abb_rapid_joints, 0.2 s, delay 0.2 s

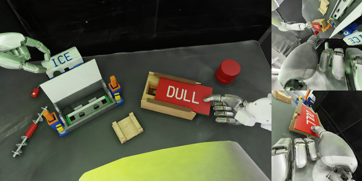R joints 92 -62 -48 85 42 10 -13, 440 -255 63, 42 91 -5, 8 2 100, 6, tips -42 -86 194, -40 -99 193, -25 -78 96, -5 -80 91, 14 -87 81. L joints 73 -52 34 64 -88 51 18, 539 244 271, -26 -63 -74, 96 -12 -24, 32, tips -48 74 196, -46 114 196, -26 76 99, -5 79 94, 13 84 83. Camera 167 43 784, 44 -7 -90, -16 -99 0
T_ROB_R: MoveAbsJ [91.5,-61.7,-48.1,85.2,41.9,9.9,-12.8], vmax, fine, tool0;
T_ROB_R: g_MoveTo 6.3;
T_ROB_R: Set_thumb [-41.5,-86.1,194.0];
T_ROB_R: Set_index [-40.4,-98.9,192.6];
T_ROB_R: Set_middle [-24.8,-77.7,96.2];
T_ROB_R: Set_ring [-4.6,-80.4,90.7];
T_ROB_R: Set_little [13.6,-87.0,81.5];
T_ROB_L: MoveAbsJ [72.8,-52.0,33.6,63.8,-87.5,51.1,18.0], vmax, fine, tool0;
T_ROB_L: g_MoveTo 31.6;
T_ROB_L: Set_thumb [-47.7,74.4,196.2];
T_ROB_L: Set_index [-46.1,114.1,196.1];
T_ROB_L: Set_middle [-26.3,76.5,98.7];
T_ROB_L: Set_ring [-5.3,79.1,93.7];
T_ROB_L: Set_little [13.4,84.4,83.3];

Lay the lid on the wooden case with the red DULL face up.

T_ROB_R: MoveAbsJ [91.2,-61.5,-48.0,85.2,42.2,10.2,-12.6], vmax, fine, tool0;
T_ROB_R: g_MoveTo 27.3;
T_ROB_R: Set_thumb [-42.8,-84.0,195.2];
T_ROB_R: Set_index [-41.0,-100.7,193.6];
T_ROB_R: Set_ring [-4.7,-80.5,90.6];
T_ROB_L: g_MoveTo 33.6;
T_ROB_L: Set_thumb [-47.7,74.6,196.1];
T_ROB_L: Set_index [-46.0,113.6,196.0];
T_ROB_L: Set_ring [-5.2,79.0,93.8];
